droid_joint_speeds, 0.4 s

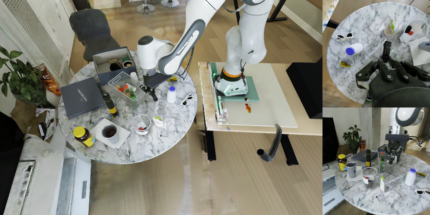R joints 23 9 -5 -132 6 142 62, 492 170 210, -4 5 -100, 76 65 0, 27. Camera 397 767 967, 3 -54 -84, -100 -6 0

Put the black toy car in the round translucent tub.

[0.37, 0.47, 0.01, 0.67, -0.37, -0.15, 0.68, 0.99]
